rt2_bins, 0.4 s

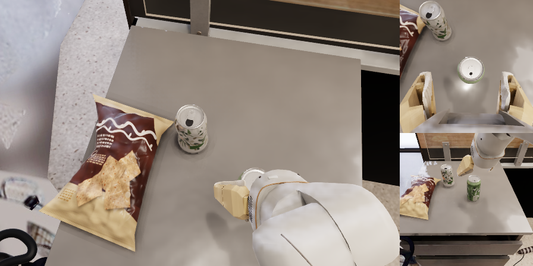R 539 -76 177, 55 14 -83, 24 -97 0, 106. Camera 319 -8 752, 46 5 -89, 13 -99 1

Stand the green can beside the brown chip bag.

0 127 122 123 127 128 128 66
